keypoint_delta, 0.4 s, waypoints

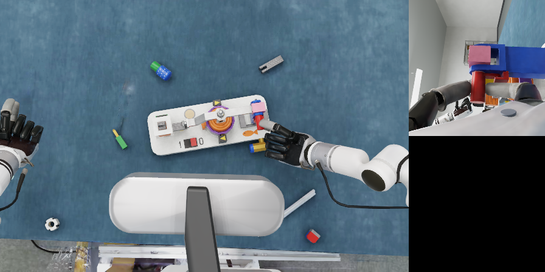R 132 989 184, -77 -6 64, -3 100 5, 15, tips 0 97 119, -16 112 149, -14 79 81, -30 80 71, -46 83 61. L -415 902 212, -19 -4 98, -18 98 1, 23, tips -1 92 122, 21 115 146, 18 80 82, 34 81 71, 54 79 71. Camera 1120, 0 99 15, 100 0 0

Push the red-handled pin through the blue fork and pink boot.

R499501498500492499500513500t500499502i500501500l500500500 L500500500499505500501495500t500500500i500500500
